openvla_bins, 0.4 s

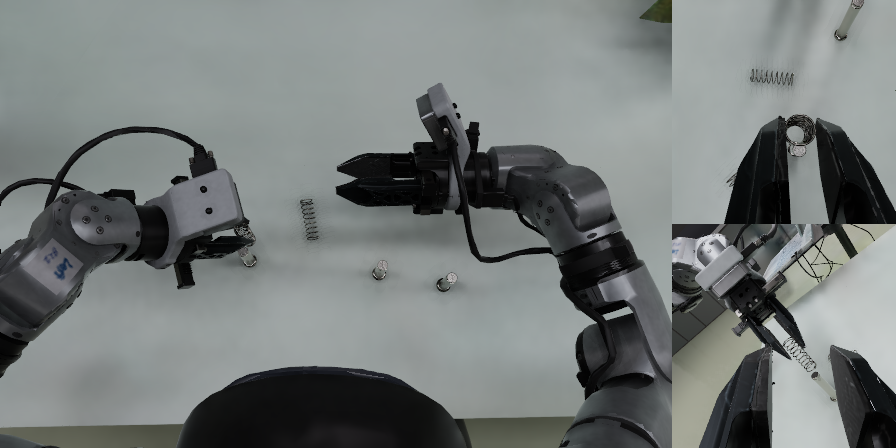R 12 -43 574, -100 1 2, 1 -60 80, 31. L -97 8 615, 64 1 76, 29 92 -25, 16. Camera 718, 0 -24 -97

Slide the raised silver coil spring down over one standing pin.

128 128 128 128 128 128 102 124 132 131 127 126 128 0
